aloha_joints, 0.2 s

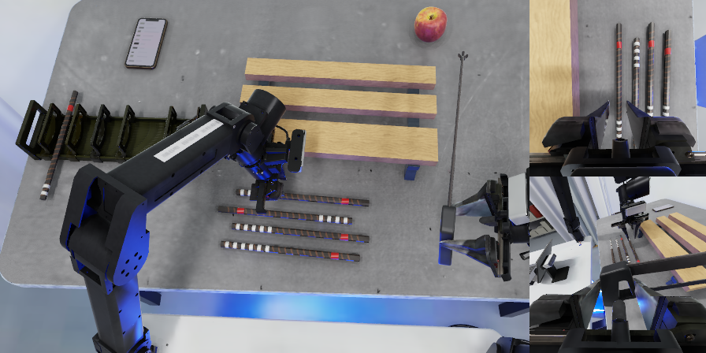R joints -18 82 54 -80 -58 -98, 213 -217 164, 8 85 -51, 95 -23 -22, 56. L joints -29 114 84 -51 15 64, 328 59 56, -2 -30 -95, -100 8 0, 30. Camera -16 0 863, 41 10 -91, 5 -99 -9
[-0.513, 1.986, 1.458, -0.888, 0.262, 1.113, 0.34, -0.322, 1.439, 0.942, -1.402, -1.004, -1.717, 0.62]

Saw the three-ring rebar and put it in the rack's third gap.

[-0.512, 1.987, 1.458, -0.908, 0.262, 1.110, 0.33, -0.322, 1.439, 0.942, -1.402, -1.004, -1.717, 0.17]
